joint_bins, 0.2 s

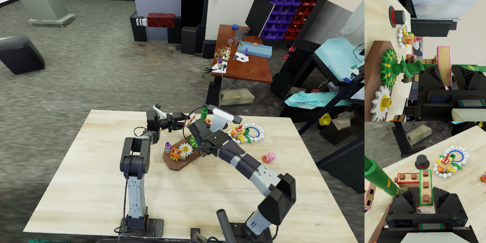R joints 41 99 92 -54 54 56, 407 -100 231, 75 -42 -51, -49 -87 -1, 31. L joints -2 124 77 47 74 -90, 501 54 193, 26 -97 0, 0 0 100, 31. Camera -58 76 865, 63 1 -78, 4 -100 2

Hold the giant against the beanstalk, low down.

129 132 134 125 128 129 0 128 128 128 128 128 128 0
